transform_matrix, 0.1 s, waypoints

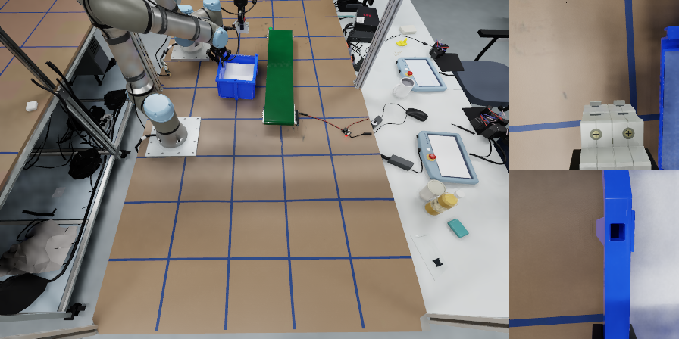R 229 33 127, 0 1 -100, 100 -7 0, 15. L 346 287 196, 0 0 -100, -7 -100 0, 37. Camera 429 -1117 995, -1 49 -87, 100 0 -2
right matrix: 0.069 0.998 -0.001 0.229 0.998 -0.069 0.008 0.033 0.008 -0.002 -1.000 0.127; gripper: 0.015
left matrix: 0.998 -0.069 -0.002 0.346 -0.069 -0.998 0.000 0.287 -0.002 0.000 -1.000 0.196; gripper: 0.037

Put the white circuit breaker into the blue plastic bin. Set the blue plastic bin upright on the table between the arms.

right matrix: 0.068 0.998 -0.003 0.228 0.998 -0.068 0.006 0.033 0.006 -0.003 -1.000 0.123; gripper: 0.000
left matrix: 0.997 -0.071 -0.004 0.344 -0.071 -0.997 0.000 0.285 -0.004 0.000 -1.000 0.195; gripper: 0.000
